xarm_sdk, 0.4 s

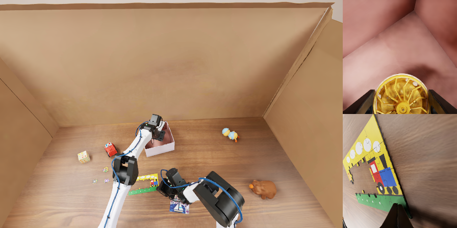R 259 32 14, 27 68 -68, -27 -63 -73, 1. L 590 24 45, 45 -17 -88, -36 -93 0, 51. Camera -47 -32 909, 70 -3 -72, -6 -100 -1
right.set_servo_cartesian([258.8, 31.6, 13.6, -133.0, 1.0, -22.4])
right.set_gripper_position(11)
left.set_servo_cartesian([589.9, 23.9, 44.7, -179.8, -28.7, -21.4])
left.set_gripper_position(452)

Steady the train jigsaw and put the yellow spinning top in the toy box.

right.set_servo_cartesian([257.8, 29.7, 9.9, -134.1, 1.1, -22.6])
right.set_gripper_position(26)
left.set_servo_cartesian([591.5, 26.8, 32.6, -180.2, -28.4, -20.9])
left.set_gripper_position(405)
